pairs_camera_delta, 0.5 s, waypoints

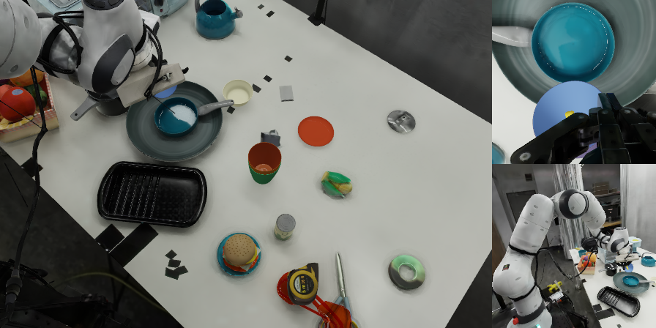R -231 -177 996, 0 29 96, -90 42 -13, 4. Camera 929, 1 -47 -88

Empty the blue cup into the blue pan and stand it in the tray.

position x=+7 y=+24 z=+21 rotation rx=+14.9 ry=-9.7 rz=+5.2 grip=-4
